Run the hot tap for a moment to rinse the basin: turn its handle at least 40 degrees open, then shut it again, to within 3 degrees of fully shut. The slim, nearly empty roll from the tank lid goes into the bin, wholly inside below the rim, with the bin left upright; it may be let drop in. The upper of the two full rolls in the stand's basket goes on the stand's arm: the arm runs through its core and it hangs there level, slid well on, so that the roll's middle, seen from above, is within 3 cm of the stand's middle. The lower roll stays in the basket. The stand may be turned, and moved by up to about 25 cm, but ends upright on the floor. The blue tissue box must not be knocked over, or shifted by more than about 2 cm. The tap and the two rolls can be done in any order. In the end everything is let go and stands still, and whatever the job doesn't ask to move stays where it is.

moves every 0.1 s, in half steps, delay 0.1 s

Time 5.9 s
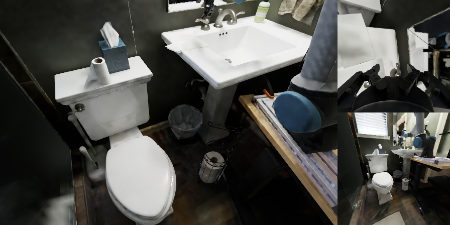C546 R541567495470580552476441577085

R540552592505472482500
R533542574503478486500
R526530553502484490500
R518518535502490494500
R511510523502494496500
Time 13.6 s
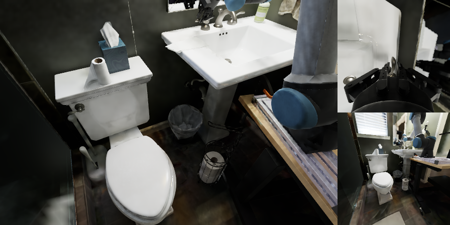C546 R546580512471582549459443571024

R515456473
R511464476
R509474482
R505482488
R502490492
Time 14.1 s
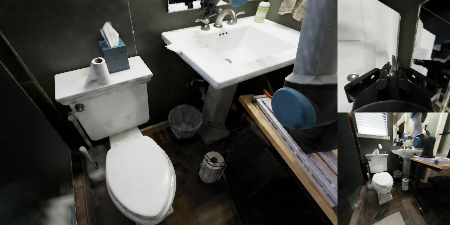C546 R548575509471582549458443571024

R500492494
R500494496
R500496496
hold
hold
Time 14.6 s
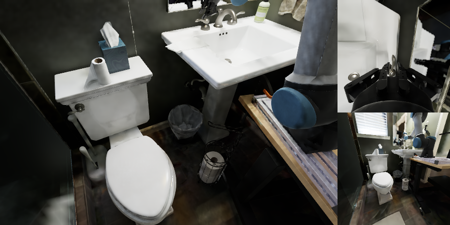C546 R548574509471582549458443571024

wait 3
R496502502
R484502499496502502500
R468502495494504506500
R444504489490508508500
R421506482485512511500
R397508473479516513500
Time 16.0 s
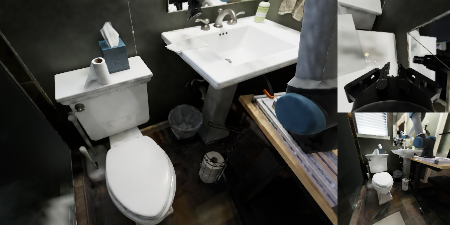C546 R526574502469586541474451583024

R300510401463538514500
R293510385461540512500
R290510370461542510500
R290510354462544508500
R293510341462546506500
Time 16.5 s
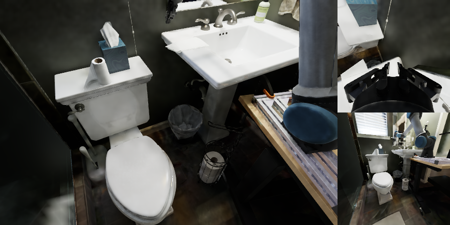C546 R496575487469590530495466594024

R297508329462548504500
R348508367472536503500
R354508359474536501500
R361508352474536499500
R355508333474540497500
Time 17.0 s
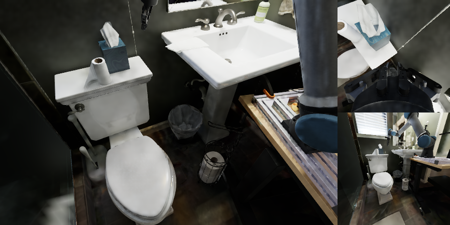C546 R469575464472594521517483597024

R354508317474542495500
R360506310476542493500
R372506310478540493500
R386506315480538491500
R400506325484536491500
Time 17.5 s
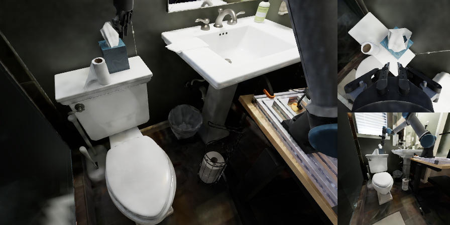C546 R448575437478597514537495593024

R415506338486532491500
R428506357488528493500
R443506377492524494500
R456506402494520496500
R469508429496514496500
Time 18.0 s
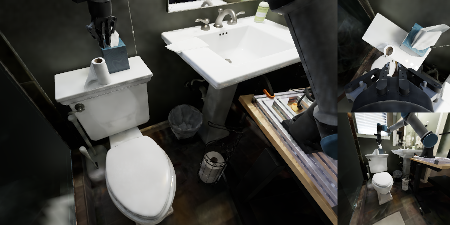C546 R436575414483598510551500586024

R480508455496508496500
R487508473
R493508488
R494508494
R496508498
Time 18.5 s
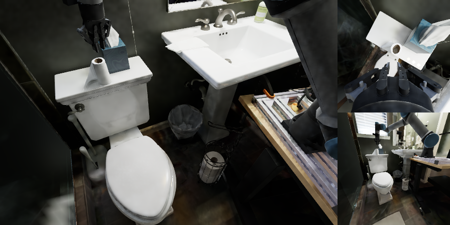C546 R433575407485598510555500583024

R498506498
R498506500
hold
hold
hold
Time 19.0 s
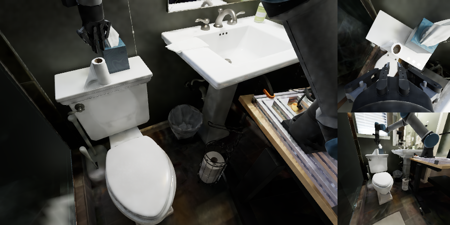C546 R432576407486599509555500583024

hold
hold
R494504508502500502540
R487510515502500502540
R481516523502502502540
R477522529500502500540
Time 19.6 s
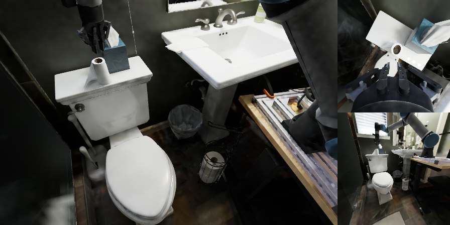C546 R432576407486599509555500583029

R476524533500502500540
R476524533500502500537
R479522531500500500521
R483518523500500500521
R487518521500500500516
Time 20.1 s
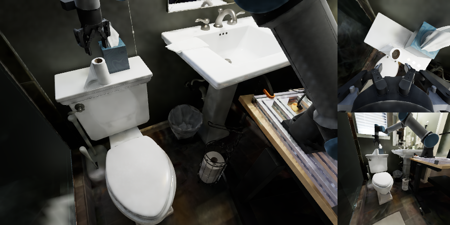C546 R428580411485598510556500583074

R489520518500500500506
R491520516
R491522516
R491520516
R491518514
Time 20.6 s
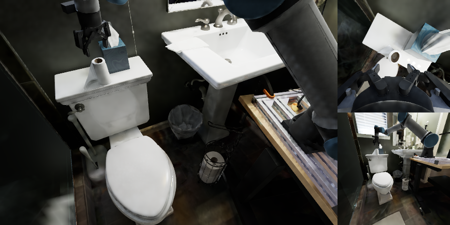C546 R426583414485598510556500583085

R493518514
R493516512
R495514512
R496512510
R496512510
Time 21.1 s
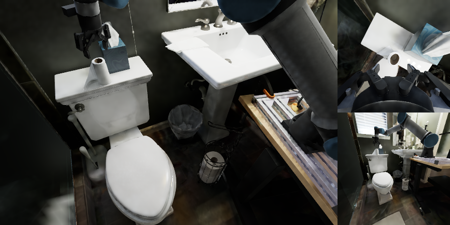C546 R425585415486598510556500583085

R496510510
R496510508
R496508508
R498508508
R498506508
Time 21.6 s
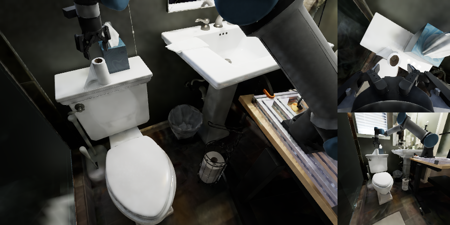C546 R425587416486598510556500583085

R498506508
R498506508
R498506508
R498506508
R498506508
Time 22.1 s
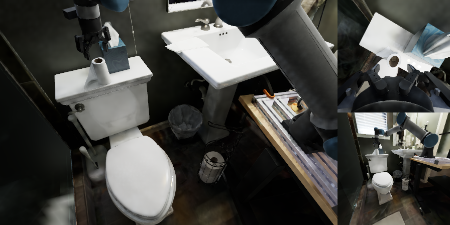C546 R424588417486598510556500583085

R498508508
R498508506
R498506506
R498504504
R498502504
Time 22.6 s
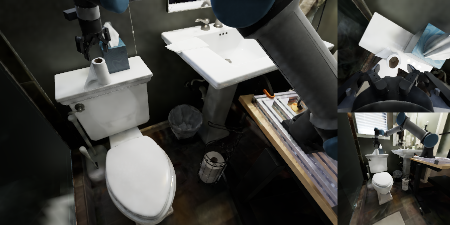C546 R424589417486598510556500583085

R500500504
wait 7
R498508500
R498516502
R496522502
R498526502
R498528502
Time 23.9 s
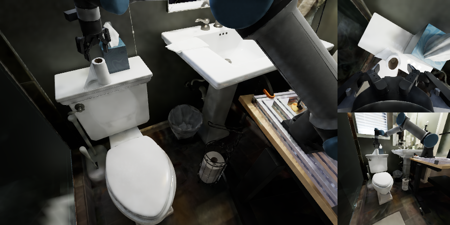C546 R423590418485598510556500583085

R498528502
R500524502
R500524500
R500522500
R500522500
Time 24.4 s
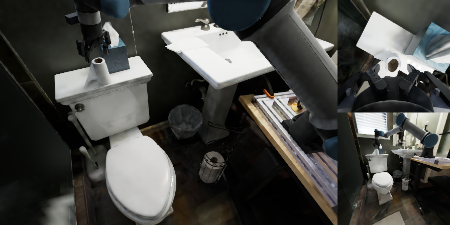C546 R423593419485598510556500583085

R500520500
R502520500
R502518500
R502516500
R502516500
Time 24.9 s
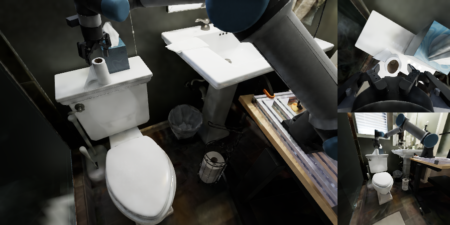C546 R422595419485598510556500583085

R502516500
R502514500
R502514498
R502514498
R502514498
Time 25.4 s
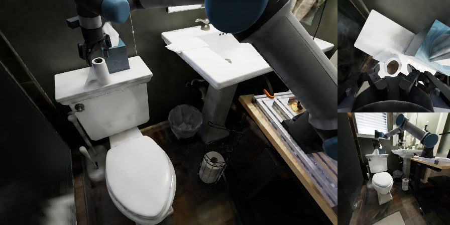C546 R422596419485598510556500583085

R502514498
R500514498
R500516500
R500514500
R502512500
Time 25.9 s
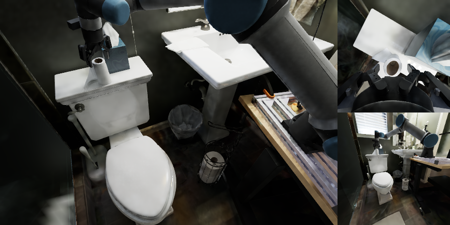C546 R422598419485598510556500583085

R502508498
R502506498
R502506498
R502504498
R502504498
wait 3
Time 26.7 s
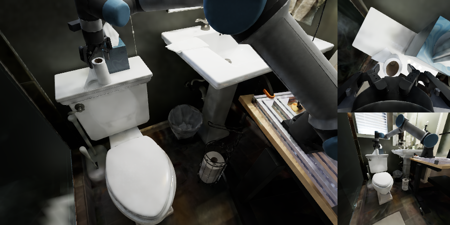C546 R422599419485598510556500583085

R500500500500500500460
R498498500500500500460
R498498500500500500460
hold
R498498500500500500460
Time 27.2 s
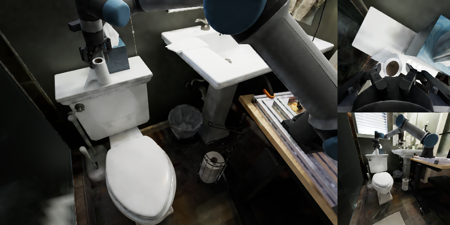C546 R423599419486598510556500583068

R500498500500500500460
R500500500500500500460
R500500500500500500460
R500500500500500500460
hold
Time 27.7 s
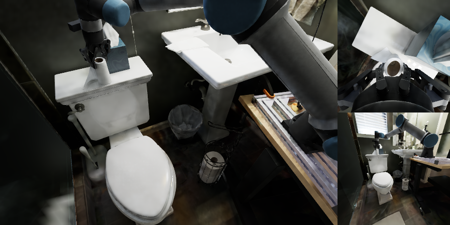C546 R422599419486598510556500583052

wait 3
R500488498
R502476496
R502464494
R502454492
R502446492
R505444486
R507444482
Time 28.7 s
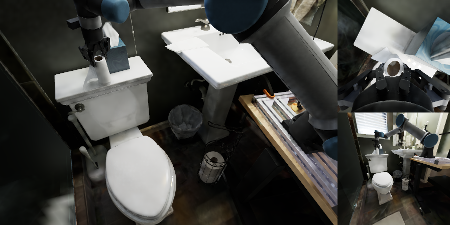C546 R423596418486599509556500583051

R509446476
R511448472
R513450471
R511460476
R509470484
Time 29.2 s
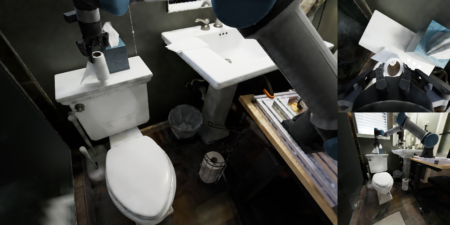C546 R424590415486599509556500583051

R506478490
R504484494
R504488496
R502492498
hold
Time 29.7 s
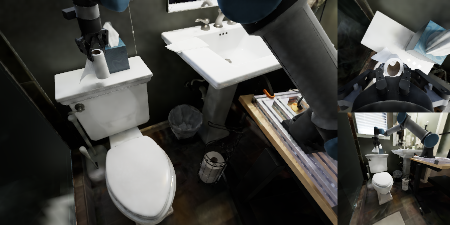C546 R425587413486599509556500583051

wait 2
R498504502
R498504502
R498504502
R498504502
R498504502
R500504502
R500504502
R500504500
hold
R506502504500498498490
R523502513500494496490
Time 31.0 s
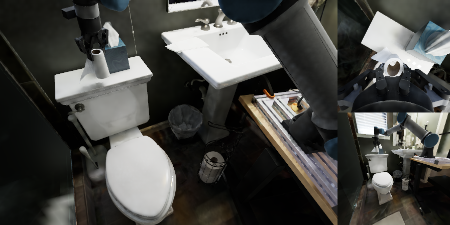C546 R425586413486598510556500583051

R549504528502486492490
R580504544503476486490
R615502559503466482490
R647502569503456478490
R675504572501448476490
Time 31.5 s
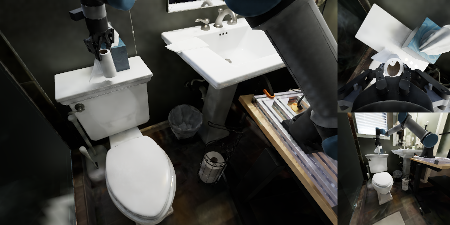C546 R433588418490599509548497588051

R697504571499442474490
R713506564497438472490
R722508554493438472490
R724510542491438472490
R719512530489440473490
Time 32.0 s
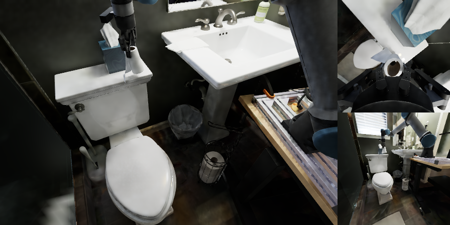C546 R462590429501600507519493598051

R703512517489444477490
R682512506489450481490
R650508501489458485490
R612504497492470490490
R574500495494480494490
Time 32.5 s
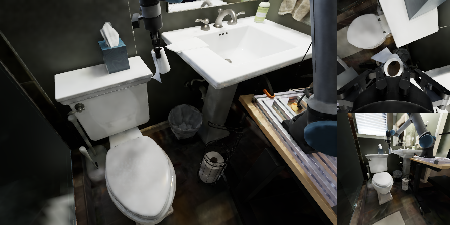C546 R491593432512599503491498600051

R544498496498490496490
R524496497
R512494499
R506492498
R504492498
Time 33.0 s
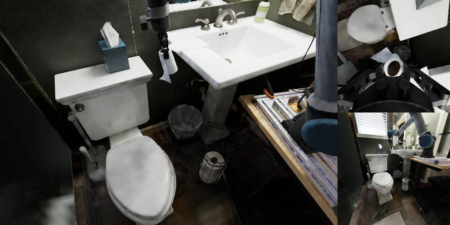C546 R497594432514599502484500599051

R504492498
R504494498
hold
hold
hold
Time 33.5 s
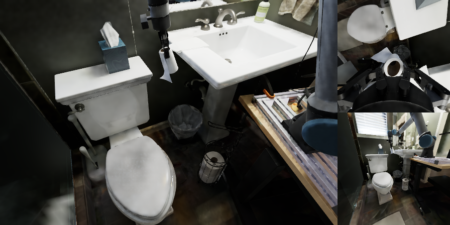C546 R498593431514599502484500599051

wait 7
R502514504500496496490
R508524506500494494490
R512534511502492490490
R513540513503490488490
R517544513505488488490
R518548511505488486490
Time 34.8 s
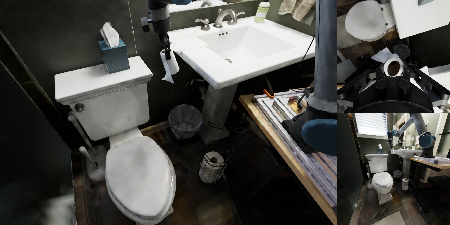C546 R499596433517598504482500598051

R518546509505488488490
R518546509505488488490
R518546509505488488490
R518548511505488486490
R518548511503488486490
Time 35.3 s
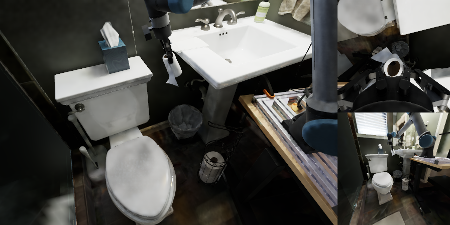C546 R502602434523597507476498597051

R518550511503488486490
R518550511503488486490
R516546509505490486490
R518546509505490486490
R518546511505490486490
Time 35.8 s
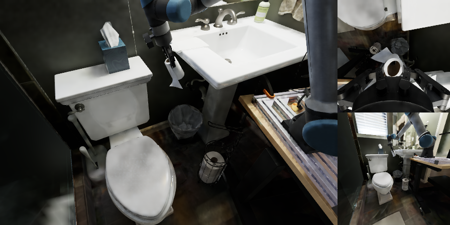C546 R505608436529595511470498595051

R518548511505490486490
R517548513505490486490
R517548513505488486490
R517548513503488486490
R519548513503488486490
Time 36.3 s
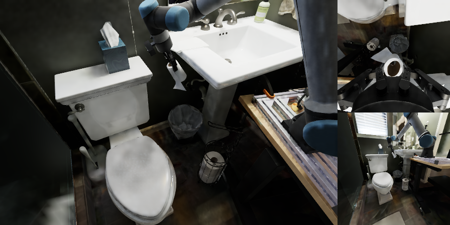C546 R507615439535593515465498594051

R519548513503490486490
R519548515505492486490
R517546517505494486490
R517546519505494486490
R517546521505496486490
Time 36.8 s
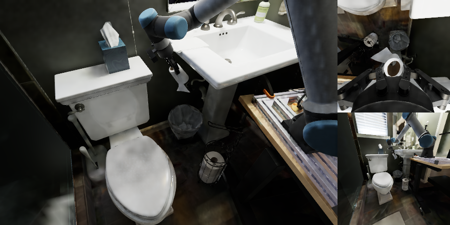C546 R510621441540590518461499592051

R517544521505496486490
R517544523505496486490
R513536519503496488490
R513534523503498488490
R513532527503500488490
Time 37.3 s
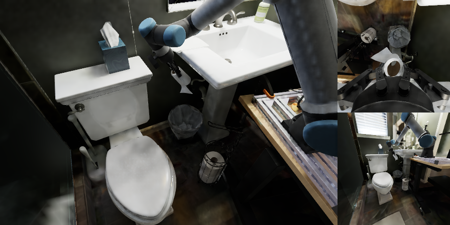C546 R513627444546586521459500591051

R513532531503502488490
R512532535505504486490
R514532537505506486490
R514534537505506486490
R514534537505506486490
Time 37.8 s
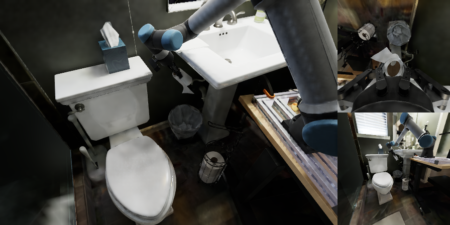C546 R515632448552583522460501592051

R513528531502504490490
R511524533502506490490
R510522535502510490490
R510522539504512490490
R510522540505514488490
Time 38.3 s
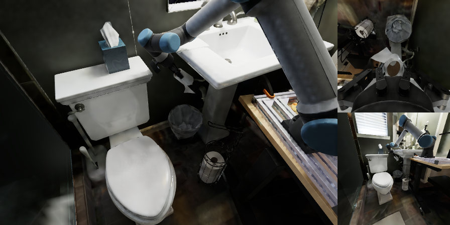C546 R517635453557579521463502593051

R510520540505514488490
R510520539504514490490
R508518536502512490490
R507514526502510494490
R507512524502508494490
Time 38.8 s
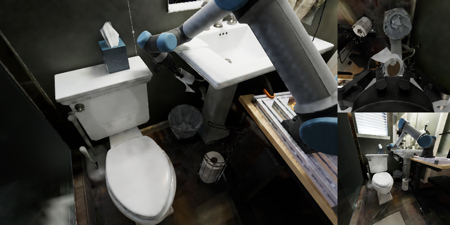C546 R518638459563576519470502595051

R505512522502508494490
R505512522502508494490
R505512522502508494490
R505510522502508494490
R505510520502508494490
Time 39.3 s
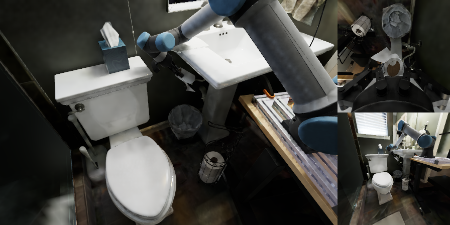C546 R519639462565574517474502596051

R505510518502506496490
R503510516502506496490
R503508516500506496490
R503508514
R503508512
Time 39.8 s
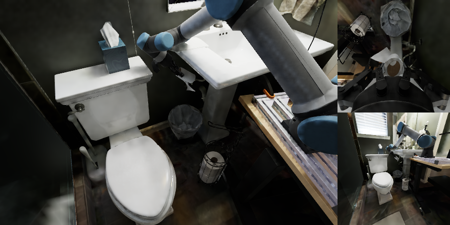C546 R520640465568572515477501597051

R503508512500504498490
R502506510
R502506510502504498490
R502506510
R502506508
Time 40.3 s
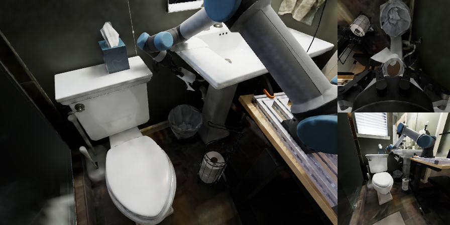C546 R520641467569572514479501598051

R502506508502502496490
R502506508
R502506508500504496490
R502506508
R502506508
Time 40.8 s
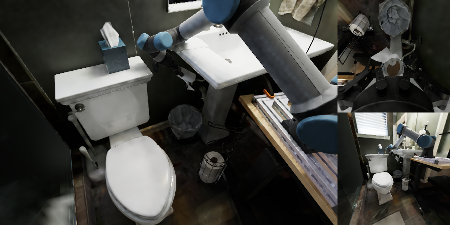C546 R520641468570570513480501598051

R502506508
R502506506
R502506504
R502506504
R502504502
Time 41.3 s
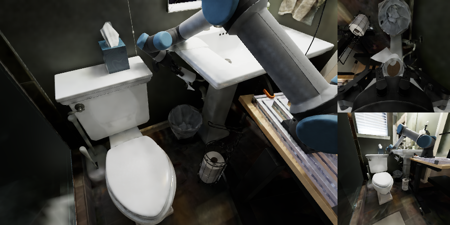C546 R520642469570570513481501598051

R500504502
hold
hold
R500500500502502498519
R500500500502502498519
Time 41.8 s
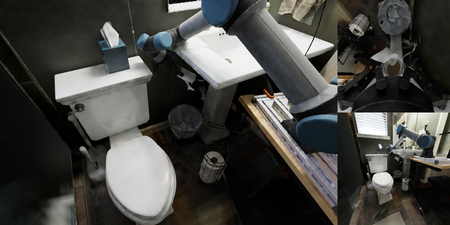C546 R520642469570570512481501598051

R500500500502500500519
R500500500500500500519
R500500498500500500519
R500500498500500500505
hold
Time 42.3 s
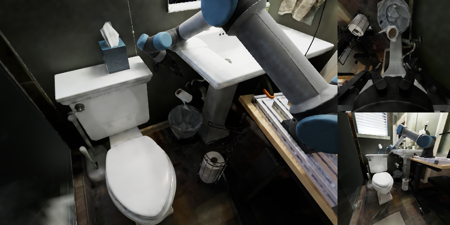C546 R521642469571570513482500598070

hold
hold
hold
hold
hold
